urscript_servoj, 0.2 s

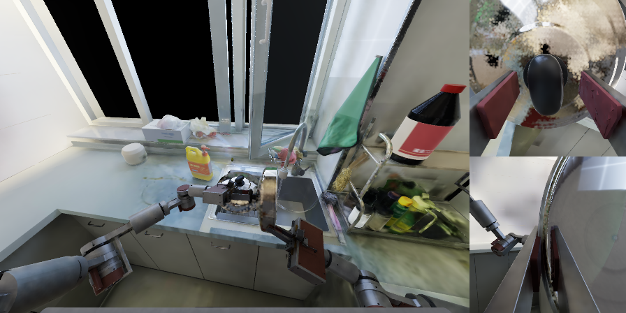R joints 129 -45 -166 -123 -118 21 166, 316 -101 466, 35 87 33, 93 -37 -1, 6. L joints -122 -84 144 -67 47 -62 -110, 452 -39 461, -26 -95 16, -80 30 52, 53. Torso joints 125. Base. Camera 55 0 925, 82 2 -58, 1 -100 -3
servoj([2.2449, -0.7793, -2.8919, -2.1431, -2.0590, 0.3746, 2.8935]) # right
rq_move(236) # right
servoj([-2.1323, -1.4709, 2.5179, -1.1660, 0.8236, -1.0807, -1.9134]) # left
rq_move(95) # left
set_torso([0.125])
set_base([0.000, 0.000, 0.0000])

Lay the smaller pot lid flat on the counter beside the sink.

rq_move(255) # right
servoj([-2.1323, -1.4738, 2.5191, -1.1660, 0.8249, -1.0769, -1.9144]) # left
rq_move(98) # left
set_base([0.000, 0.000, 0.0001])
